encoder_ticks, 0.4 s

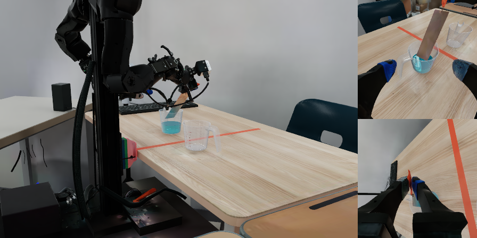R joints -4 9 -26 104 60 -22 -19, 324 3 194, 78 47 -41, -3 -63 -78, 3. L joints 17 -63 35 77 -29 -22 -48, 224 202 145, 68 -69 -25, -71 -70 1, 91. Camera -338 -1091 387, 46 85 -24, 88 -48 0
2002,2153,1753,3229,2735,1796,1830,3,2242,1326,2442,2922,1718,1800,1501,91

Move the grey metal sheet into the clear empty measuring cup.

1929,2186,1874,3387,2829,1720,1776,0,2242,1326,2442,2922,1718,1800,1501,92
